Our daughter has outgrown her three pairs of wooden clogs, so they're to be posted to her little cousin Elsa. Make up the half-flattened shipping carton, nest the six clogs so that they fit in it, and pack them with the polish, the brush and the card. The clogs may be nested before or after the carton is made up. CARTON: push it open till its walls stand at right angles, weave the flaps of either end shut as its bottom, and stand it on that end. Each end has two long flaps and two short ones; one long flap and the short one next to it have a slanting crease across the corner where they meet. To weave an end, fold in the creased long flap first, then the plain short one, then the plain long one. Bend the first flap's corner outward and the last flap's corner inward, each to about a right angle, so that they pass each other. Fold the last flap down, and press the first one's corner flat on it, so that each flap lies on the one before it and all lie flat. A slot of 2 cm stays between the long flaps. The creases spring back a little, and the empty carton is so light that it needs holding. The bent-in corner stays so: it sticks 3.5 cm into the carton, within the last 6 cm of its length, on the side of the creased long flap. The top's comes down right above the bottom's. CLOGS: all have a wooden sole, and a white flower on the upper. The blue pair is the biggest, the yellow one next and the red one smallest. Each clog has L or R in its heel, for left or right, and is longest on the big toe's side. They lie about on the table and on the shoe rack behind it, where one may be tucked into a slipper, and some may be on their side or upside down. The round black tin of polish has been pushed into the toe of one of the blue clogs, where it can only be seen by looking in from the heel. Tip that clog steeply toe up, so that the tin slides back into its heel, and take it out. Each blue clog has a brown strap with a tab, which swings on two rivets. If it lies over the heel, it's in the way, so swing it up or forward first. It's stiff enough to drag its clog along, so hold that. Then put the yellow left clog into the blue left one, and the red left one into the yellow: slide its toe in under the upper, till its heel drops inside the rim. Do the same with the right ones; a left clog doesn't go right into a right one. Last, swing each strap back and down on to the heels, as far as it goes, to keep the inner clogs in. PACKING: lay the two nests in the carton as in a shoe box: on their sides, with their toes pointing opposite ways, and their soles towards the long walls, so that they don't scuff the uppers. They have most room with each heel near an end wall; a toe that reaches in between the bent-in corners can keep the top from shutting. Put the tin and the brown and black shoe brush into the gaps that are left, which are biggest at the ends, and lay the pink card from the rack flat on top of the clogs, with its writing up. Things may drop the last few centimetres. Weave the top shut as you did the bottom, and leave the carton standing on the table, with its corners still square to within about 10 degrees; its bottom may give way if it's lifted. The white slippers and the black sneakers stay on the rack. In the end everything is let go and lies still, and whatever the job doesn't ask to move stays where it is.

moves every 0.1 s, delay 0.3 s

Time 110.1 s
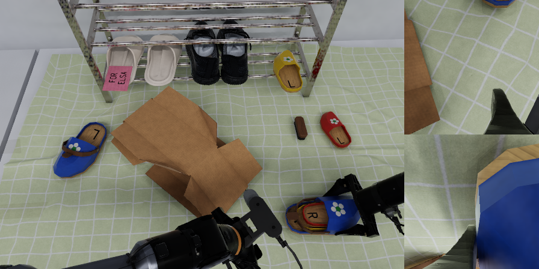C557 R581684312442581494507497400087 L526663291538590522549500413035

R532489501501514502490
R526489502501511502490
R529489503502512503490
R533490504502514503490
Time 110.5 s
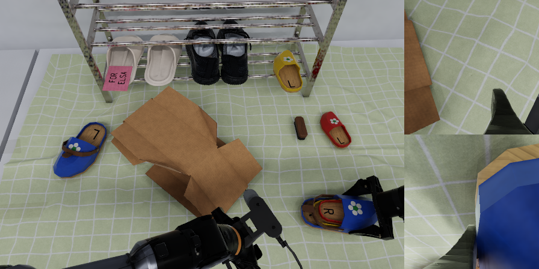C557 R592684313442581504490498401087 L526663291538590522549500413035

R528490503501512503490
R528489505502513502490
R527488505502513502490
R527488505502513502490
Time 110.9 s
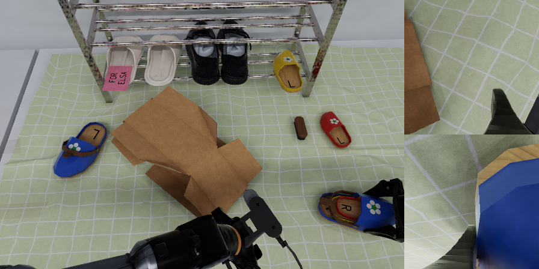C557 R603685313444581514474498403087 L526663291538590522549500413035

R518489505502509502490
R511495505503505502490
R507499504503504502490
R507501505503503502490
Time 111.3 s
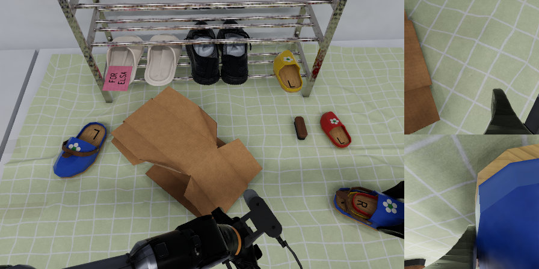C557 R612685314446582521460498408087 L526663291538590522549500413035

R507501504503502501490
R505499504503501501490
R503498503503501501490
R502500503
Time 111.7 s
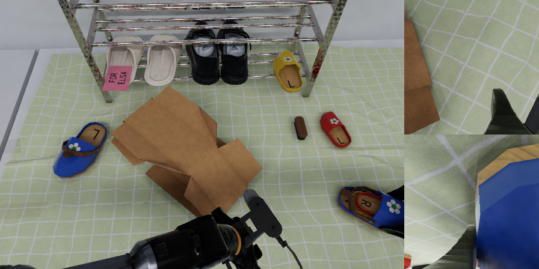C557 R615687315447581524455497411087 L526663291538590522549500413035

R502502503
R502504503
R502502502
R502501501
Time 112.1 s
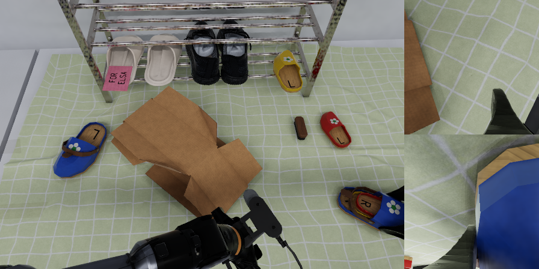C557 R615688315446580525455498410087 L526663291538590522549500413035

R502501501501501500514
R501501501501501500514
R501501501501501500512
R499496501
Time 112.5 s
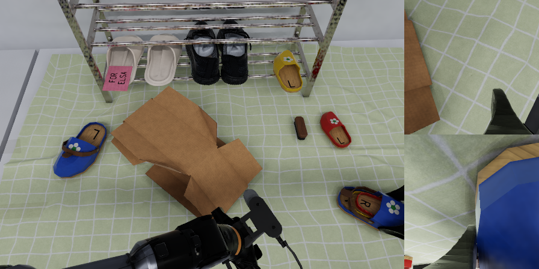C557 R615689315445579526456498410087 L526663291538590522549500413035

R498495501
R498496500
R499496500
R499497500
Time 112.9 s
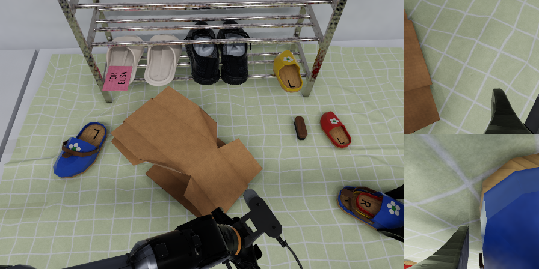C557 R616690316447580527454499411099 L526663291538590522549500413035

R499497500
R500498500
hold
hold
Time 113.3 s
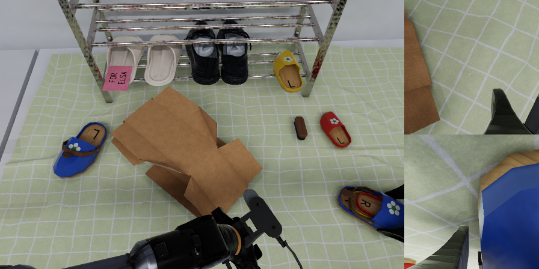C557 R615690316446580527454498411099 L526663291538590522549500413035

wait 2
R508487496 L490496507498494498495
R515475492500499499500 L480492514495487496495
R516475491 L480493514495487496492
R506475492502492495460 L475493517493484495492
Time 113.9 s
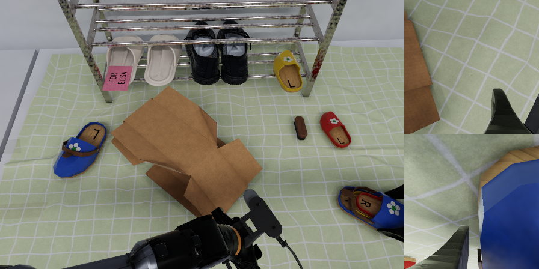C557 R615689316446579527454499411099 L526663291539590522549500413034

R496475494505487492460 L471492519492482494492
R487477498508482489460 L465490522491479493492
R482480500510479488460 L464489523491478493492
R477485501509478489460 L465489523491478494492
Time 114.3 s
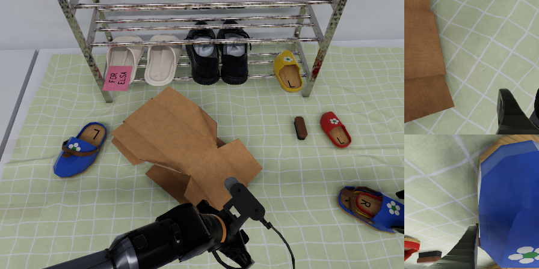C557 R619681314446580528457502410076 L519660296541588523561493421023

R474488500508478490464 L465489523491478494493
R473492500508478490480 L465489523490478493495
R473494500508477490500 L465489523490478493495
R473497500507477490500 L465489522490478492495
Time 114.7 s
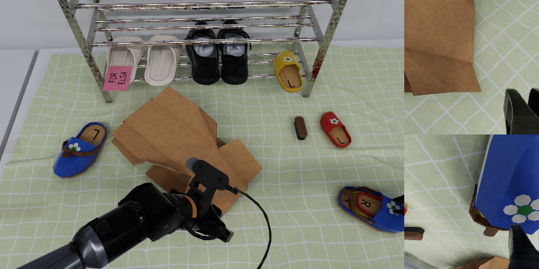C557 R613673314451583527478518404011 L507655304542587526577481439011

R475499501507477490500 L466487523491478492500
R475501502507477490500 L467485524492478492500
R475503503507477490500 L468484524492478492500
R474504503507476490500 L467485524492478492500
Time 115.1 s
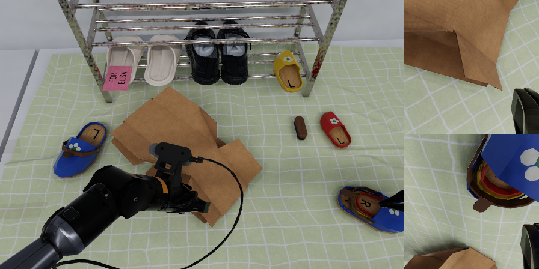C557 R603670314451584523504528404000 L495652312542587528588470463000

R474505504506476490500 L467485524491478492500
R474505504506476490500 L467485524491478492500
R475506504506477490500 L467486525491478492500
R475506504507477491500 L467489525490478492500
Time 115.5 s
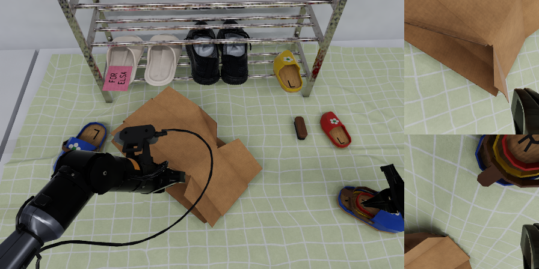C557 R594669315453587517531534411000 L484647319542585531591460488000

R475506504507477491500 L467491525489478492500
R475505505507477491500 L468493527489479492500
R475505505507477491500 L468494528489479492500
R484504505506484493500 L478498521492485494500
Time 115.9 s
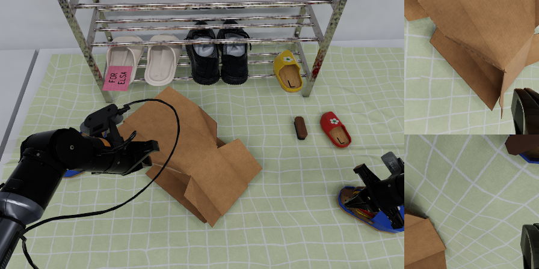C557 R584670315456589510555536425000 L472641327541584535587452513000

R487503506506486493500 L482502524493487494500
R486502507506486493500 L483506530493487494500
R485502507506485493500 L482507534493487494500
R485502508507484493500 L485512537494488495500
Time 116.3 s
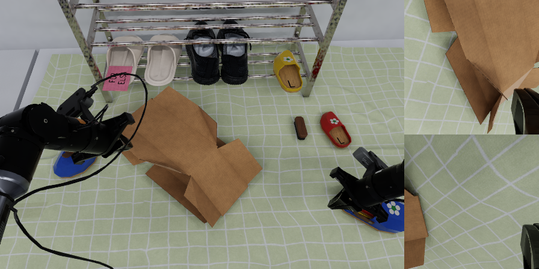C557 R575671314459591505572536441000 L462638335539584537578448535000

R485502509507484493500 L490516539495491495500
R484502510507484493500 L493519542496493495500
R490502510506489495500 L495515532498495497500
R489502510505489495500 L496515533499495497500
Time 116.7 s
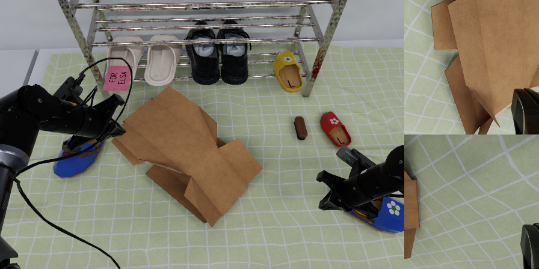C557 R570672314463593502582534455000 L457640346539584537570446547000

R487503510505487495500 L496516536499495497500
R484503510506485494500 L496519543499494496500
R489503509505489495500 L496517533499495497500
R488503510506489495500 L496517533499495497500
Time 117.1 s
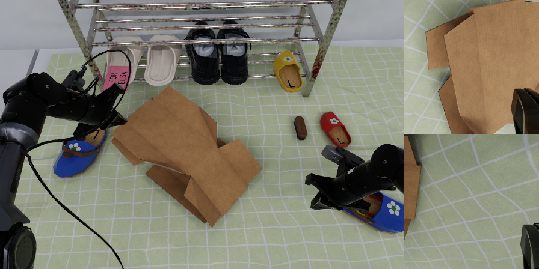C557 R565672314466594501589532468000 L455645356540584537567446551000

R486503510506487495500 L496517536499495497500
R483503511507485495500 L496519542499494497500
R488502510506488496500 L496517531499495497500
R487502510506488496500 L496518531499496497500
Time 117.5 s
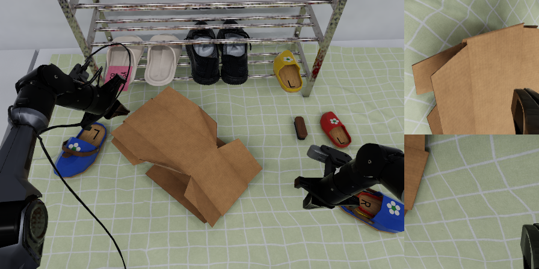C557 R560673314470596500594529483000 L454650368541583538563444554000

R485502510506487495500 L496518535499496497500
R482503511506485494500 L496520541499495496500
R486502510506489496500 L497518529497496497500
R483502511507486495500 L498513514497497498500
